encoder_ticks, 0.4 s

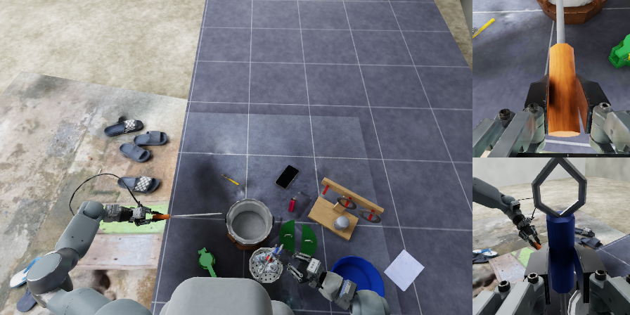R joints -128 58 70 138 44 3 -57, 236 -139 528, 52 84 -13, 85 -53 -1, 20. L joints 21 -29 44 -50 -46 -38 70, 428 349 214, 13 -81 -57, -99 -10 -9, 22. Camera 73 -28 1434, 49 3 -87, 4 -100 -1
594,2712,2845,3613,2550,2082,1396,20,2290,1719,2548,1482,1528,1614,2840,22

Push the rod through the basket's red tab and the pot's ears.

717,2611,2827,3644,2614,1959,1539,0,2259,1699,2545,1524,1530,1573,2916,0
